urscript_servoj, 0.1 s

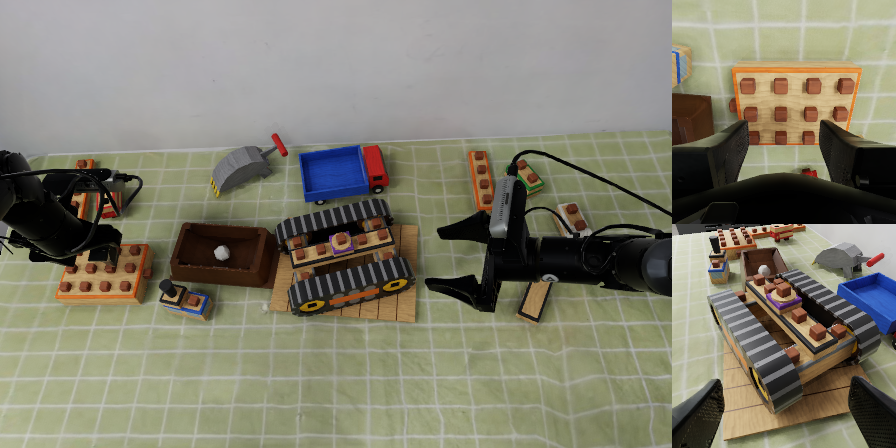R joints -3 110 -47 -89 -63 38, 341 -113 106, 26 88 -41, 96 -28 0, 77. L joints 19 105 -73 -4 55 18, 359 398 90, 12 2 -99, 0 100 2, 57. Camera 13 -3 711, 54 5 -84, 1 -100 -5
servoj([-0.0463, 1.9129, -0.8123, -1.5571, -1.0940, 0.6655]) # right
rq_move(58) # right
servoj([0.3299, 1.8404, -1.2694, -0.0630, 0.9598, 0.3214]) # left
rq_move(108) # left

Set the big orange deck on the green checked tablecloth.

rq_move(57) # right
servoj([0.3720, 1.8252, -1.2594, -0.1085, 0.9370, 0.3863]) # left
